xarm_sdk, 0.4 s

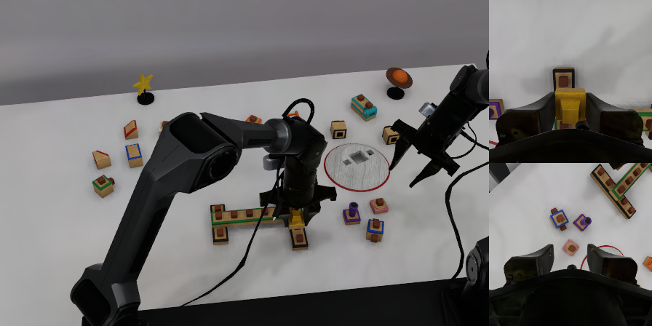R 279 -249 148, -4 40 -92, 71 66 25, 43. L 244 -31 78, 2 -1 -100, 2 100 -1, 31. Camera -489 151 1047, 68 -7 -73, -11 -99 0
right.set_servo_cartesian([279.1, -249.4, 148.5, 164.6, -17.9, 138.1])
right.set_gripper_position(373)
left.set_servo_cartesian([243.6, -30.6, 78.3, -179.3, 1.0, 178.8])
left.set_gripper_position(264)

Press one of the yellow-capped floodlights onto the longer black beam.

right.set_servo_cartesian([279.0, -249.4, 148.4, 164.7, -17.9, 138.1])
right.set_gripper_position(376)
left.set_servo_cartesian([238.4, -38.2, 61.9, -179.6, 0.2, 179.1])
left.set_gripper_position(0)
